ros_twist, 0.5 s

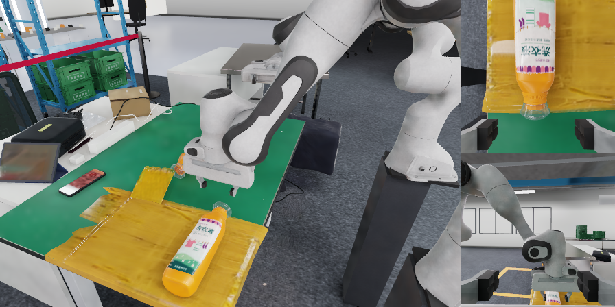R 505 -101 379, 0 100 0, 100 0 0, 78. L 580 169 140, 2 -1 -100, 100 -6 2, 78. Camera 350 775 639, 26 -82 -51, -95 -30 0

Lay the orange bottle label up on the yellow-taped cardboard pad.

right_twist: {linear: {x: 0.000, y: 0.000, z: 0.000}, angular: {x: 0.00, y: 0.00, z: 0.00}}
right_gripper: {position: 0.078}
left_twist: {linear: {x: -0.001, y: 0.000, z: -0.001}, angular: {x: 0.00, y: 0.01, z: -0.01}}
left_gripper: {position: 0.078}
